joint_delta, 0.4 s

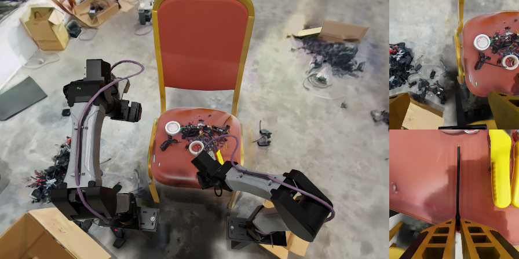R joints 53 78 32 -24 11 28, 179 -44 27, 35 15 -93, 39 -92 0, 5. L joints 10 75 90 -79 5 11, 274 265 285, 43 -1 -90, -3 -100 0, 87. Camera -159 -8 932, 52 4 -85, 10 -99 2

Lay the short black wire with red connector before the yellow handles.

R500525481532499501512 L362525268666509614453
